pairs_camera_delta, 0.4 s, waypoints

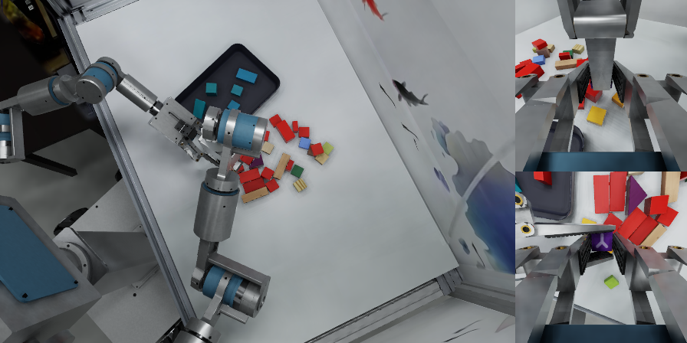R -82 -23 1016, -1 17 99, 82 56 -9, 28. L -83 -25 1014, 71 57 41, -57 81 -13, 28. Camera 1096, 0 -16 -99

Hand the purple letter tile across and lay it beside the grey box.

R: position x=+1 y=-1 z=+0 grip=+16 | L: position x=+0 y=+0 z=+1 rotation rx=+0.0 ry=+0.0 rz=+0.1 grip=-28
